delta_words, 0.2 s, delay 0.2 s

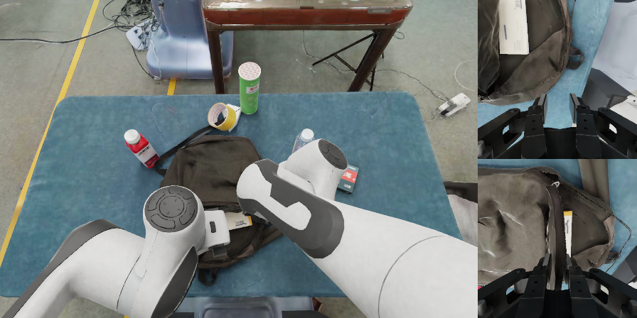R 11 729 164, -47 88 -10, 15 -4 -99, 17. L -137 670 43, -13 99 -11, 23 -8 -97, 29. Camera 861, -2 92 39, 100 2 0

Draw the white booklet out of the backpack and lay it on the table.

R right 7 down 3 tipnear 1 tipright 2 close 16 L tipaway 0
